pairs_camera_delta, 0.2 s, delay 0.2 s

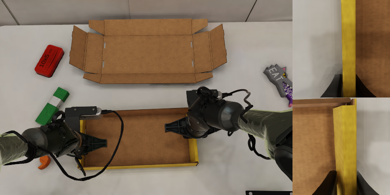R 132 99 856, 1 32 95, 100 -4 0, 14. L -184 140 856, -1 24 97, 100 -3 2, 8. Camera 857, -2 -40 -92

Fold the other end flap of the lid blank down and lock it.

R: position x=+7 y=+11 z=-1 rotation rx=+3.2 ry=+0.4 rz=-0.5 grip=-14 | L: position x=+5 y=+4 z=+7 rotation rx=-0.8 ry=+0.7 rz=-0.2 grip=-8
